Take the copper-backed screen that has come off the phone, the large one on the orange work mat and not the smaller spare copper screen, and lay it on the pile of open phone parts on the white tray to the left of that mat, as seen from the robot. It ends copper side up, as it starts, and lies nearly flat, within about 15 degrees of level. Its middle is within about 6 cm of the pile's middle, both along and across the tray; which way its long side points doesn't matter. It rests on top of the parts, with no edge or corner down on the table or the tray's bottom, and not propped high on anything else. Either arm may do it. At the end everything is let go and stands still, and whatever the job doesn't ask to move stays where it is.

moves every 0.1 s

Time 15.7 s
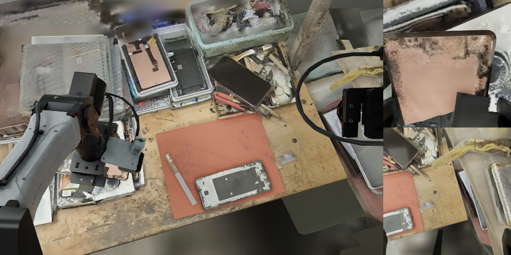C568 R571628310501588547600498502098 L451691306500600497485497401088

L498477500502501500505
L497456496502501500509
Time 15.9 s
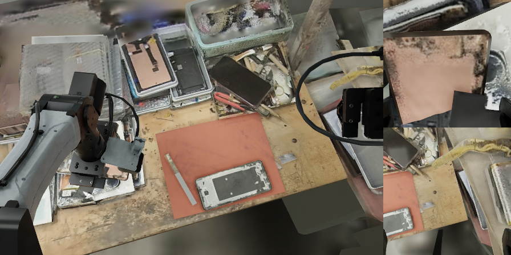C568 R571628310501588547600498502098 L451690306500600496485496401093

L496436493502501500507
L495423485
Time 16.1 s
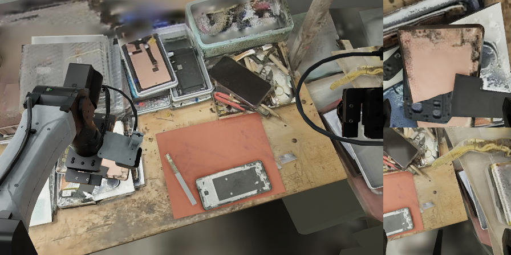C568 R571628310501588547600498502098 L451681307500600498485498401097

L493421475
L494446472
